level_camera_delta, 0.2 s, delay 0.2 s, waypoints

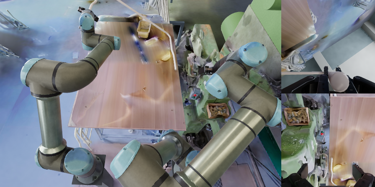R 353 623 533, 1 88 48, -100 -1 2, 88. L -331 639 1073, -21 36 91, -83 -56 3, 18. Camera 1084, 2 83 56, 100 -2 0

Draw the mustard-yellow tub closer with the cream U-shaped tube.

L500501528500500499482
